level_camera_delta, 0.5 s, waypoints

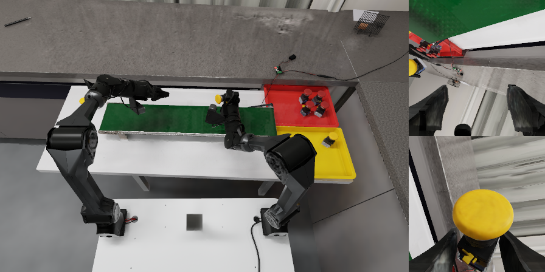R 92 702 586, -6 12 99, 16 -98 13, 42. L -165 683 592, 74 56 36, -62 37 69, 55. Camera 896, 0 87 50, 100 0 0

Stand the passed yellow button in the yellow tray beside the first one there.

R622531415490548554471 L387512520525525564501
